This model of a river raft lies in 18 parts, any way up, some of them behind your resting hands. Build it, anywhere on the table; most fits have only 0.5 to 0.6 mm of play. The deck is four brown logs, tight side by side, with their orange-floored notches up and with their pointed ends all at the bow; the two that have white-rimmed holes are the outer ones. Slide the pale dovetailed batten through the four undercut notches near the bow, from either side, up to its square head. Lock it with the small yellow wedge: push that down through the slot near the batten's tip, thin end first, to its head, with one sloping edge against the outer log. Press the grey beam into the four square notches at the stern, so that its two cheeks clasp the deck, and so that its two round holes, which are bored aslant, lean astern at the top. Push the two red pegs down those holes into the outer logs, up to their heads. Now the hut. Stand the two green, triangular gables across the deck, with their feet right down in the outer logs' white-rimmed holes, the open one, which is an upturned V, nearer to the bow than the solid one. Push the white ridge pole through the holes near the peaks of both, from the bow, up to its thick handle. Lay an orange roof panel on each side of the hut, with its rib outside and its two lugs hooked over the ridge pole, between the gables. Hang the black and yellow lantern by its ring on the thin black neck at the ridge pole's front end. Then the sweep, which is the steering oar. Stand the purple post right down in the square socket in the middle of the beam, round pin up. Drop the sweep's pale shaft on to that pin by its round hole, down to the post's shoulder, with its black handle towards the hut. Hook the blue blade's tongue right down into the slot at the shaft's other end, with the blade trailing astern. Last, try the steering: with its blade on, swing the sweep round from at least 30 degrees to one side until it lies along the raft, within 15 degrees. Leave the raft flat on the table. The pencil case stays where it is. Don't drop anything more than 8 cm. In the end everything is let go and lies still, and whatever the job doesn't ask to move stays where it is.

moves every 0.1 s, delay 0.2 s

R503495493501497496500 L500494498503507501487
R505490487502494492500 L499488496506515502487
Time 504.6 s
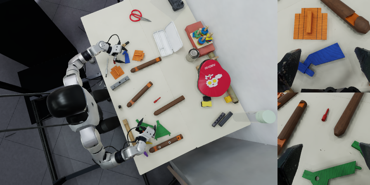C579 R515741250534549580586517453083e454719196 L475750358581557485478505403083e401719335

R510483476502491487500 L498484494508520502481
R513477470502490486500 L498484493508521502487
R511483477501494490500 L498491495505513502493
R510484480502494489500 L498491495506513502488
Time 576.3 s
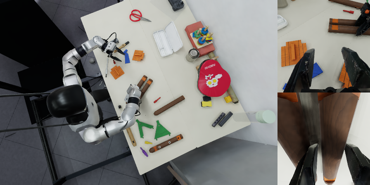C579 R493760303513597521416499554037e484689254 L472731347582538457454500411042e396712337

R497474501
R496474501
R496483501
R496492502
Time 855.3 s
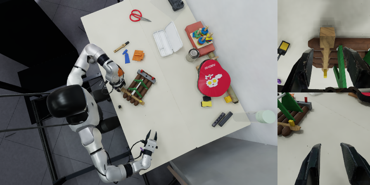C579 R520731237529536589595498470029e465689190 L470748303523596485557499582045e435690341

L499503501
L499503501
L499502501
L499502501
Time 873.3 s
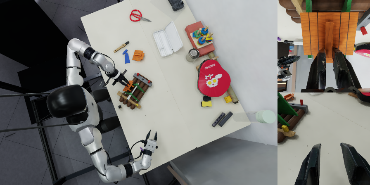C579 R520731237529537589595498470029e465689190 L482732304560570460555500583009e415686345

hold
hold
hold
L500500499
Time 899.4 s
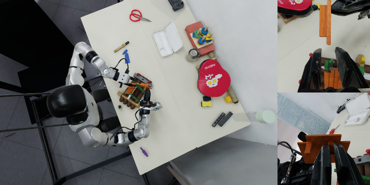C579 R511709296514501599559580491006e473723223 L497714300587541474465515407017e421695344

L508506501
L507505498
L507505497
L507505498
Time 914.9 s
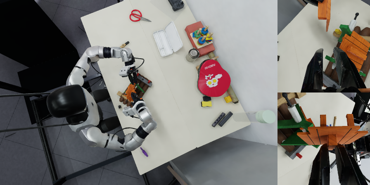C579 R487711289464563569458423549009e487699222 L489722304527549417413549501016e430700342

R505494500485515508491 L490503524491481506500
R507497499484516509491 L488503527491481505500
R509500499484516508491 L487504530491481505500
R510503499484517509491e501480501 L487504532490481505500
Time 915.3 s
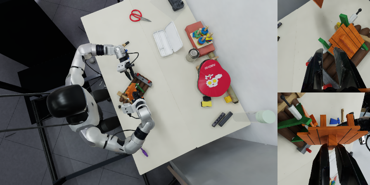C579 R490708290472572563473431567009e488692220 L486724313542544421412540475016e419698344

R512507499484517508491e501480502 L487504535491481505500
R512510498484517508491 L486504536491481505500
R512515499485517509491 L486505538491480505500
R513515499484517509491 L486506539491480505500
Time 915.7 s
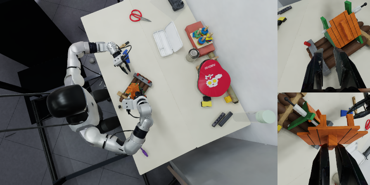C579 R494709290478582554492444582009e488687222 L480727324556540428417529452016e411696344

R513517500484517508491 L487505538492479506500
R513517500484518508491e501488514 L487506537492479506500
R512520499484518507491e501488514 L488506534492479507500
R511523499484518508491 L488507531491480507500
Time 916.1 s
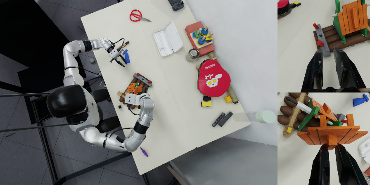C579 R498714290481589542512460591009e489684226 L476729336570537439430517430016e406693344

R509528500484518508491 L489507527492480508500
R508527500484518507491 L490508523491479508500
R507526500485517506492 L493506513494486506500
R506524500486515504492 L496505506497493504500
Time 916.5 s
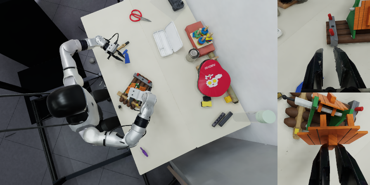C579 R501723291480594528534479592009e489683232 L473730346580537454448505414016e403690343

R505520499489512503492e498496517 L497505503500498502500
R505511498493508501492e498492510 L496505503
R500509499496506502492 L496504502
R496510502497504502492 L496505502
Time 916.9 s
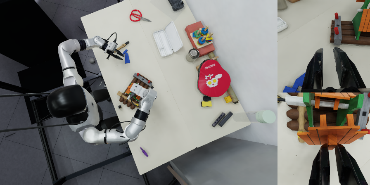C579 R503730291480596519547493588009e489683238 L473730347582536456453501412016e402688343

R496509504497503502492 L497504502
R496508503497503502492 L498502501
R497508503497503502492 L498501501
R497508501497504501491 L498501500
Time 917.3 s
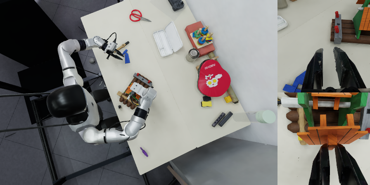C579 R501733292479597516550496587009e489682240 L472731347582538457453501412016e402688343

R497508502498503501492e498496506
R498505500499502501491e499495503
R498503500
hold
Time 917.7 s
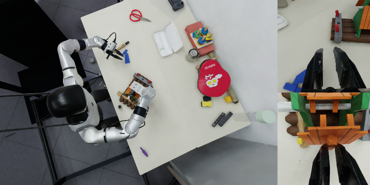C579 R500735292479597514553499585009e488682241 L472731347582538457453501411016e402688343

hold
hold
hold
hold
hold
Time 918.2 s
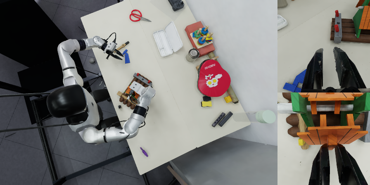C579 R500735292478597514553499585009e488682242 L472731347582538457453501412016e402688343

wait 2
R500500501
R499499502500501499491
R497501503
R495503503
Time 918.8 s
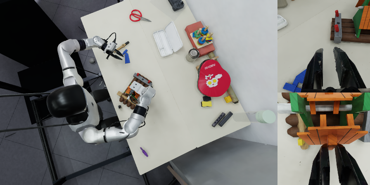C579 R500735293479597514553499585009e488682242 L472731347582538457453501412016e402688343

R494505503
R493505504
R493506504
R494507503
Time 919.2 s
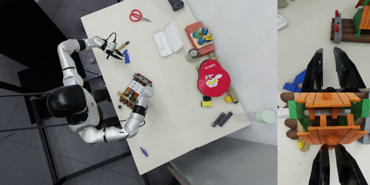C579 R499736294480597515553498585009e488682242 L472731347582538457453501412016e402688343

R496505501
R496506500e499497503
R496506500e499497503
R497507500
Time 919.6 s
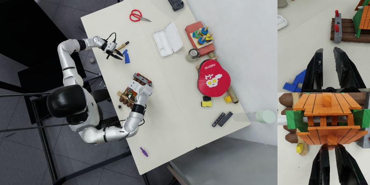C579 R497737295480597515554498584009e488682243 L472731347582538457453501412016e402688343

R498507500
R500505500
R501504499
R500503499
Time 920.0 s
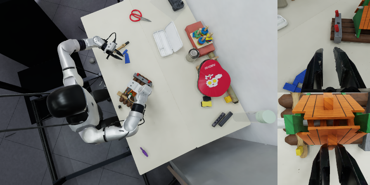C579 R497738295480597515553498585009e488681244 L472731347582538457453501412016e402688343

R500503498
R500503498
R500502499
hold
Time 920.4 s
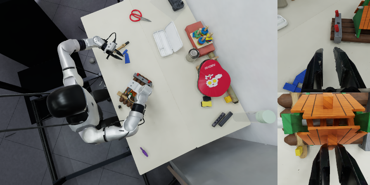C579 R497739295479597515554499584009e488681244 L472731347582538457453501412016e402688343

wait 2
R500500499500500500516
R500500500500500500516
R500500500500500500512
hold
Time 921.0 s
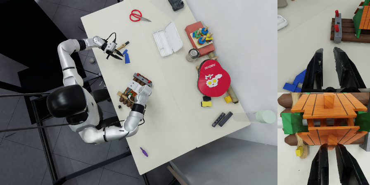C579 R497739295479597515554499584022e488682244 L472731347582538457453501412016e402688343

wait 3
R501495499
R502490499
R503482498
R504476498
